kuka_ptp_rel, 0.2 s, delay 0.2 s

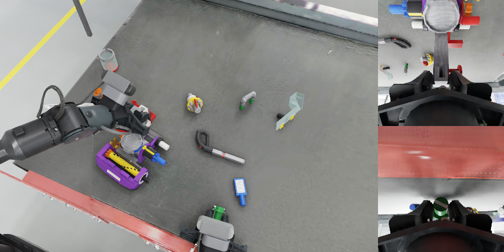R joints 27 86 -8 27 -41 -7, 287 -217 19, 84 8 -54, -7 100 3, 22. L joints -28 100 -84 20 37 -30, 437 63 171, 68 -17 -72, 24 97 -1, 26. Camera 131 -195 760, 46 17 -87, 35 -94 0

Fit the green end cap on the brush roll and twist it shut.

R: PTP_REL {A1 1.14, A2 -6.03, A3 -2.50, A4 5.75, A5 7.16, A6 -9.00}
R: GRIP(0.0)
L: GRIP(0.0)
